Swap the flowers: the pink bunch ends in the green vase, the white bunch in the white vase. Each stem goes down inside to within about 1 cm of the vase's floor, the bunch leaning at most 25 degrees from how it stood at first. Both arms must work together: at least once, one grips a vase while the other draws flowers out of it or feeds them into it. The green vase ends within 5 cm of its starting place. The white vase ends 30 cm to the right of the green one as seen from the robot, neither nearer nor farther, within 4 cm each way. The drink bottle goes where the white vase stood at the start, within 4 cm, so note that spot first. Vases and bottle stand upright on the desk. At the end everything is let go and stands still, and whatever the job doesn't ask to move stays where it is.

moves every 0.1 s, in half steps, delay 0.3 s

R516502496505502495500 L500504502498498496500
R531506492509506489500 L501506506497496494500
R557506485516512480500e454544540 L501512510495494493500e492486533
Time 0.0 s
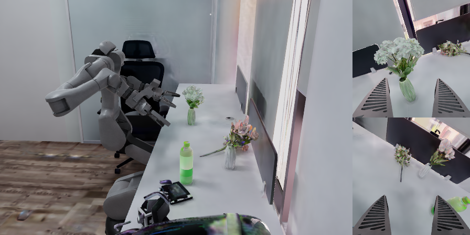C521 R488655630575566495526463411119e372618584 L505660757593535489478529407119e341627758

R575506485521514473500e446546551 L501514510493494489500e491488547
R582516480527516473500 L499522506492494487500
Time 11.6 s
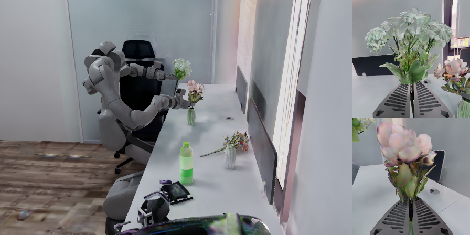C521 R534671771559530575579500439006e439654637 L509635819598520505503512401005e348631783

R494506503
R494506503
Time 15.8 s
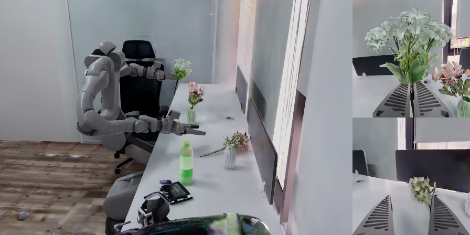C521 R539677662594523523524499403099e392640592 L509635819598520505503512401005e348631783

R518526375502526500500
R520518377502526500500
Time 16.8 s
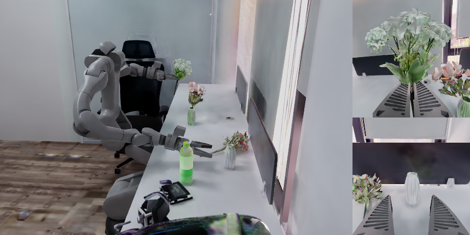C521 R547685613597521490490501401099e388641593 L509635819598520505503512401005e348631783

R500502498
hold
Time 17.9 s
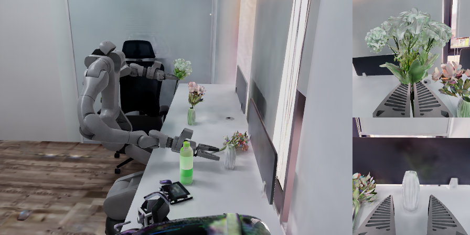C521 R557688611597522490489500401090e395647598 L509635819598520505503512401005e348631783

R558498495
R552496496
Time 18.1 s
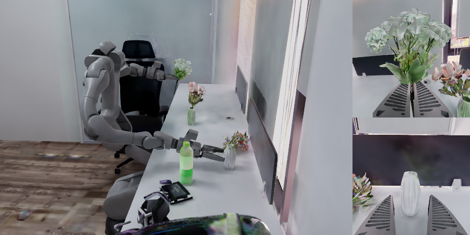C521 R564689610597521489489500401090e400649601 L509635819598520505503512401005e348631783

R532494500
R514490502
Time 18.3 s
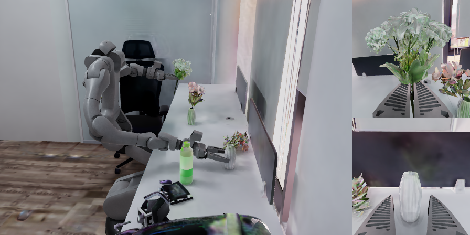C521 R569691609597521489489500401090e405651603 L509635819598520505503512401005e348631783

R504494504
R502494504
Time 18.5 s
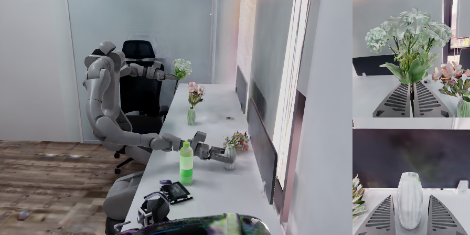C521 R573691609597521489489500401090e408652605 L509635819598520505503512401005e348631783

R502494504
R502494502
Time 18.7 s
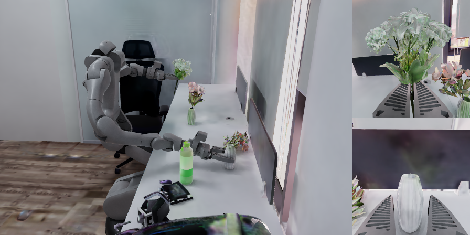C521 R574691609597521489489500401090e409652606 L509635819598520505503512401005e348631783

R502494502
R502496502
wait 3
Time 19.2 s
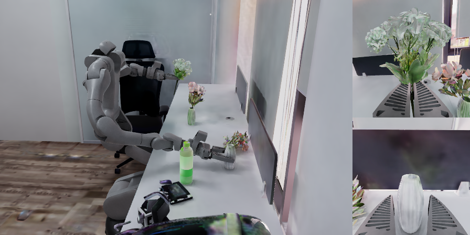C521 R574690609597521489489500401090e409652606 L509635819598520505503512401005e348631783

hold
R500500500500502500494
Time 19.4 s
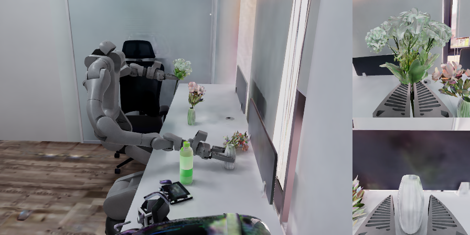C521 R574690609597521489489500401090e409652606 L509635819598520505503512401005e348631783

R500500500500502500494
R500500500500502500488
R500500500500500502488
R500500500500500502488
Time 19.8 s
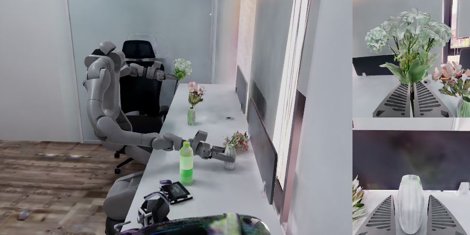C521 R574690609597520489489500401085e409652606 L509635819598520505503512401005e348631783

R500500498502500500488
R500500498502502500488
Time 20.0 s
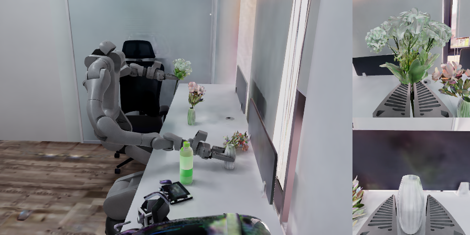C521 R574690609597521489489500401075e409652606 L509635819598520505503512401005e348631783

R500500498500502500488
R500500498500500500494
